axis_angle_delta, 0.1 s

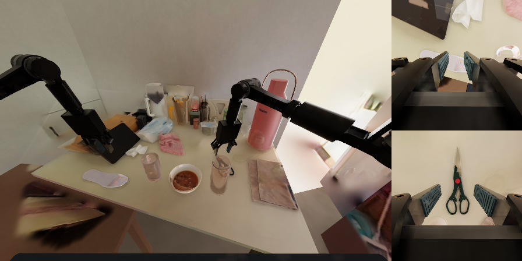R 618 -137 85, 17 4 -99, 26 -97 0, 64. L 546 420 168, 18 0 -98, 3 -100 0, 30. Base. Camera 103 0 547, 85 1 -53, 0 -100 -1

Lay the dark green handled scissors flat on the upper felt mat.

right position: 0.2 0.0 -0.3; rotation: 0.34 -0.93 -0.13 0.3; gripper: 6.9
left position: 0.0 0.0 0.0; rotation: -0.60 -0.13 0.79 0.1; gripper: 3.1
base: 0.0 0.0 0.0
